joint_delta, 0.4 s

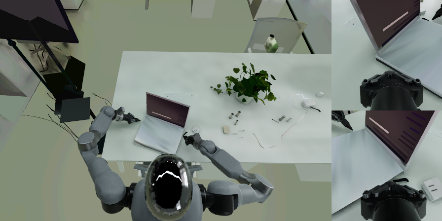R joints -49 40 -22 103 48 -31 4, 484 -129 30, 56 43 -70, 60 -80 0, 0. L joints 7 -51 58 -37 -45 -7 59, 622 222 24, 20 -68 -71, -96 -29 0, 0. Camera -95 12 1377, 52 0 -86, 2 -100 1

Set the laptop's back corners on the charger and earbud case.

R523505461474507523504501 L510480498533497486500500
